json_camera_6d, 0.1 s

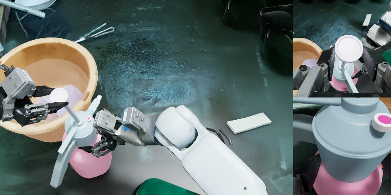R -169 98 1033, -81 10 58, 18 -90 40, 81. L -185 0 811, 62 -12 77, 61 69 -39, 38. Camera 1179, 0 -49 -87
{"right": {"position": [-0.169, 0.098, 1.033], "rotation": [-0.564, -0.431, -0.704, 0.181, -0.897, 0.403], "gripper": 0.081}, "left": {"position": [-0.185, 0.000, 0.811], "rotation": [0.491, -0.713, -0.501, 0.611, 0.691, -0.386], "gripper": 0.038}}

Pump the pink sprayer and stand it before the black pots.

{"right": {"position": [-0.169, 0.098, 1.033], "rotation": [-0.565, -0.429, -0.705, 0.180, -0.898, 0.402], "gripper": 0.051}, "left": {"position": [-0.184, -0.001, 0.809], "rotation": [0.492, -0.709, -0.506, 0.607, 0.696, -0.384], "gripper": 0.020}}
